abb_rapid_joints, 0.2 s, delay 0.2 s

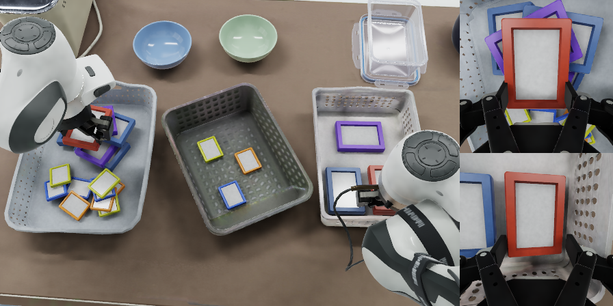R joints -14 -20 38 -163 -4 155 24, 382 -284 28, 25 -17 -95, 6 -98 19, 77. L joints -3 -12 -13 -147 7 142 -12, 458 334 72, 13 10 -99, -10 -99 -12, 66. Camera 11 -2 858, 48 4 -88, 8 -100 -1
T_ROB_R: MoveAbsJ [-13.7,-19.9,38.5,-162.5,-4.2,155.2,24.4], vmax, fine, tool0;
T_ROB_R: g_MoveTo 76.8;
T_ROB_L: MoveAbsJ [-3.2,-11.6,-12.8,-146.6,7.3,141.5,-11.6], vmax, fine, tool0;
T_ROB_L: g_MoveTo 65.7;

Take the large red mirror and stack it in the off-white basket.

T_ROB_R: MoveAbsJ [1.7,-29.2,24.5,-159.7,4.3,145.2,1.3], vmax, fine, tool0;
T_ROB_R: g_MoveTo 76.9;
T_ROB_L: MoveAbsJ [-9.0,-17.5,-10.9,-144.8,0.6,135.5,8.2], vmax, fine, tool0;
T_ROB_L: g_MoveTo 50.0;
